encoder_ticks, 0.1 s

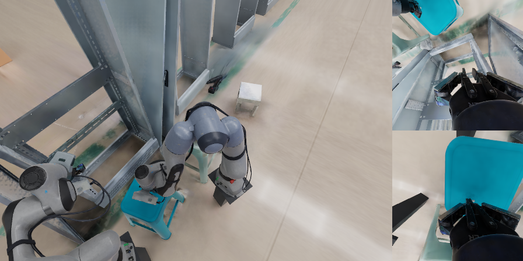R joints 54 14 12 -143 -11 158 124, 182 56 24, 2 2 -100, 75 67 3, 4. L joints -2 -62 -11 -159 -6 125 -6, 343 308 373, 44 0 -90, 2 100 1, 26. Camera -227 20 1208, 44 -31 -84, -58 -82 0
2663,2207,2185,423,1926,3841,3460,4,2020,1343,1919,238,1975,3465,1975,26

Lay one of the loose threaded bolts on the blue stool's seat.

2664,2212,2184,423,1919,3847,3465,0,2020,1343,1919,237,1975,3466,1975,26
